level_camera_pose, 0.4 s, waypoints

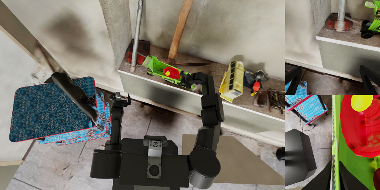R 294 1044 509, -60 79 11, 38 15 91, 13. L -145 1010 408, 8 36 93, 100 -4 -7, 99. Camera 1170, 0 93 37, 100 -1 0
R574761377440579511538515591013 L464752352508536593600496493099

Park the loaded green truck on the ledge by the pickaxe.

R573764378440579511537514592000
